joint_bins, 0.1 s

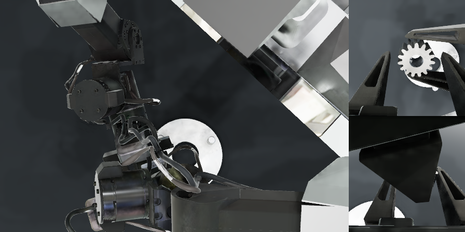R joints 47 111 -54 -61 11 -23, 370 65 121, 48 85 -20, 87 -49 -1, 42. L joints -49 113 -124 65 23 -10, 372 65 137, 23 -13 -96, -50 -87 0, 56. Camera 336 82 855, -11 -11 -99, -69 72 0

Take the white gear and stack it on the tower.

128 128 128 127 128 128 0 128 127 128 128 128 128 156
